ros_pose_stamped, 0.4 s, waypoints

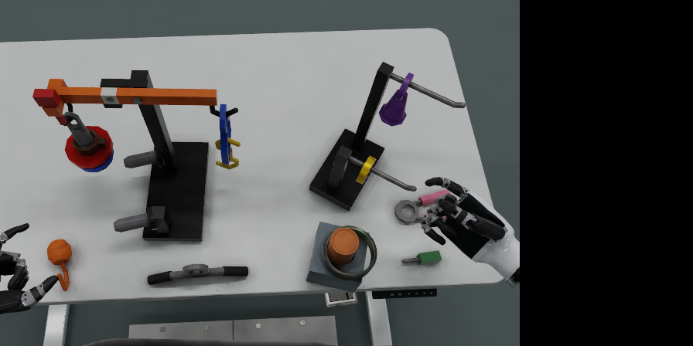R 343 -318 253, 45 55 70, 84 -1 -54, 43, tips -68 108 188, -75 173 204, -73 119 151, -92 124 140, -112 128 130. L 320 275 161, 48 -85 20, 87 49 -2, 91, tips 46 89 183, 46 210 187, 53 127 144, 74 131 135, 95 135 126. Camera 82 -48 894, 44 -3 -90, -7 -100 0
right_pose: {position: {x: 0.3433, y: -0.3179, z: 0.2530}, orientation: {x: -0.386, y: -0.004, z: -0.595, w: 0.705}}
right_gripper: {position: 0.0429}
right_thumb: {thumb_x: -0.0681, thumb_y: 0.1080, thumb_z: 0.1881}
right_index: {index_x: -0.0748, index_y: 0.1730, index_z: 0.2044}
right_middle: {middle_x: -0.0726, middle_y: 0.1190, middle_z: 0.1510}
right_ring: {ring_x: -0.0921, ring_y: 0.1238, ring_z: 0.1401}
right_little: {little_x: -0.1117, little_y: 0.1284, little_z: 0.1299}
left_pose: {position: {x: 0.3200, y: 0.2750, z: 0.1608}, orientation: {x: 0.314, y: 0.551, z: -0.395, w: 0.665}}
left_gripper: {position: 0.0910}
left_thumb: {thumb_x: 0.0461, thumb_y: 0.0893, thumb_z: 0.1826}
left_index: {index_x: 0.0461, index_y: 0.2100, index_z: 0.1871}
left_middle: {middle_x: 0.0531, middle_y: 0.1266, middle_z: 0.1435}
left_ring: {ring_x: 0.0740, ring_y: 0.1309, ring_z: 0.1348}
left_little: {little_x: 0.0945, little_y: 0.1345, little_z: 0.1263}

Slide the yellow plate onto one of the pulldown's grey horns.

right_pose: {position: {x: 0.3494, y: -0.2962, z: 0.2559}, orientation: {x: -0.199, y: 0.272, z: -0.607, w: 0.720}}
right_gripper: {position: 0.0319}
right_thumb: {thumb_x: -0.0680, thumb_y: 0.1096, thumb_z: 0.1876}
right_index: {index_x: -0.0751, index_y: 0.1705, index_z: 0.2044}
